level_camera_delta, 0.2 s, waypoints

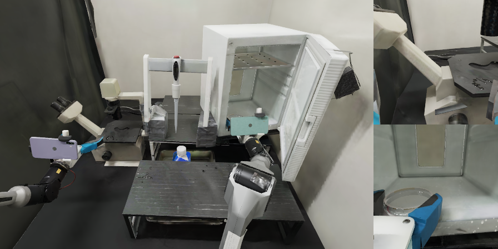R 243 505 788, -2 3 100, 100 -1 2, 92. L -458 530 691, 2 4 100, 100 7 -2, 116. Camera 599, 0 56 83, 100 0 0

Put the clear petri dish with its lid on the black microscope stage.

R502488498501503500494 L500500500
